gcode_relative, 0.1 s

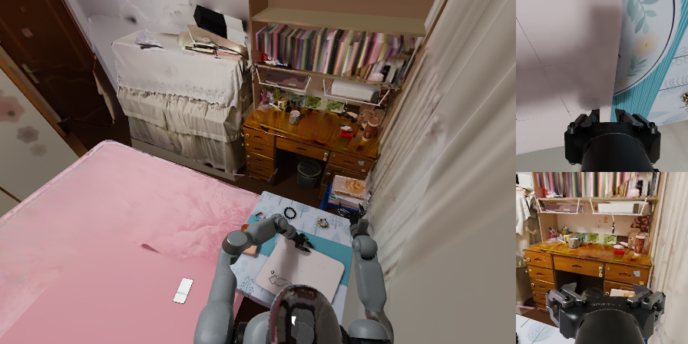R 654 -394 281, 97 -9 -24, -9 -100 0, 102. L 488 -198 22, -21 -69 -69, 88 -44 17, 29. Camera -46 66 1332, 66 4 -75, 2 -100 -3

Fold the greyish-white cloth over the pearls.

T2 G91 G1 X-0.6 Y-0.2 Z-0.7 A-0.2 B0.1 C-0.2 S0.0
